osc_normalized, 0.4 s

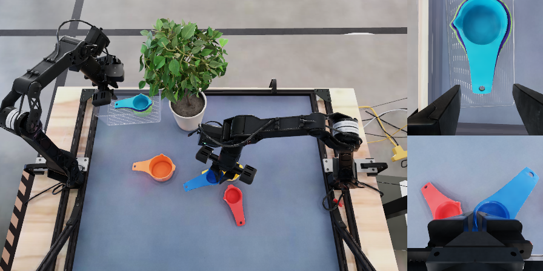R -23 -44 104, -43 21 -88, 45 89 -1, 4. L 287 321 138, 2 -27 -96, -100 -7 0, 44. Camera -287 13 1027, 42 -1 -91, 0 -100 1

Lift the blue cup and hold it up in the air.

[0.053, 0.026, -0.007, 0.007, 0.003, -0.054, 1.00, 0.000, 0.000, 0.000, 0.000, 0.000, 0.000, -0.11]
